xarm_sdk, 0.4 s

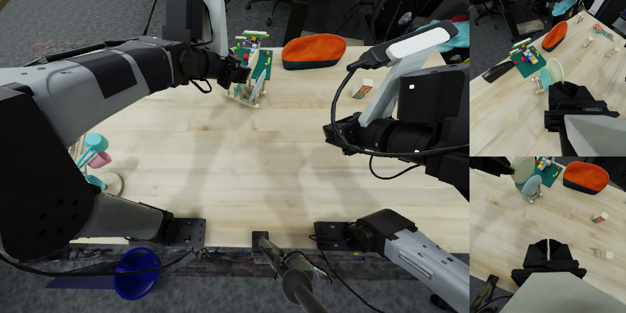R 248 -160 155, 64 23 -74, 41 -91 7, 4. L 415 45 164, 51 -63 -58, -71 -69 11, 4. Camera 11 52 532, 37 4 -93, 2 -100 -3
right.set_servo_cartesian([248.4, -160.0, 155.0, 174.9, -42.3, 27.5])
right.set_gripper_position(40)
left.set_servo_cartesian([415.0, 45.0, 164.3, 168.9, -53.5, -36.9])
left.set_gripper_position(34)

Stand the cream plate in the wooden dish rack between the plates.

right.set_servo_cartesian([248.3, -160.2, 155.2, 174.9, -42.2, 27.4])
right.set_gripper_position(30)
left.set_servo_cartesian([407.9, 43.9, 155.6, 166.3, -52.2, -35.3])
left.set_gripper_position(0)
